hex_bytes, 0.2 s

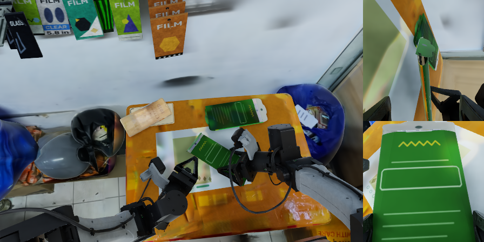R 139 776 223, -75 62 22, 51 35 79, 89. L 23 750 197, 45 36 81, 29 -92 25, 63. Camera 843, 0 91 41, 100 0 0

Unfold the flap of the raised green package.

8028057FD7F98067F51C47E77F68818008008005E8
